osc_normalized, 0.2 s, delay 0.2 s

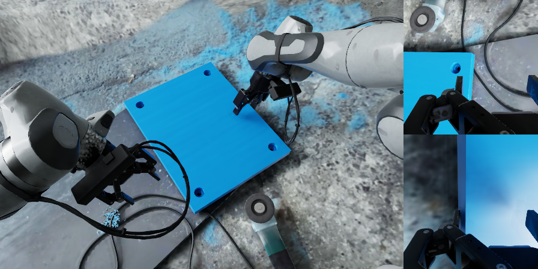R 644 -223 40, -10 41 -91, -22 88 42, 79. L 411 152 217, -33 -43 -84, -32 89 -33, 77. Camera 151 101 876, 47 -16 -87, -33 -94 0

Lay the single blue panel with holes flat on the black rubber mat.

[-0.005, 0.030, 0.018, 0.000, 0.000, 0.000, -0.77, 0.000, 0.000, 0.000, 0.000, 0.000, 0.000, -0.77]
